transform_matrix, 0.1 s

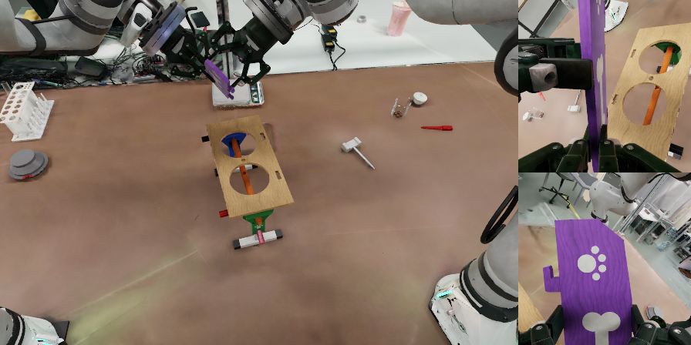R 437 32 403, -45 77 -45, 54 64 55, 72. L 503 47 360, -28 -68 -68, -50 71 -50, 11. Camera -202 3 857, 62 -6 -79, -10 -99 0
right matrix: -0.709 0.543 -0.451 0.437 0.000 0.639 0.769 0.032 0.706 0.545 -0.453 0.403; gripper: 0.072
left matrix: -0.820 -0.498 -0.283 0.503 -0.195 0.707 -0.680 0.047 0.538 -0.502 -0.677 0.360; gripper: 0.011

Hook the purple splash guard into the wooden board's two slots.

right gripper: 0.088
left matrix: -0.819 -0.499 -0.285 0.503 -0.197 0.710 -0.677 0.047 0.539 -0.498 -0.679 0.360; gripper: 0.000
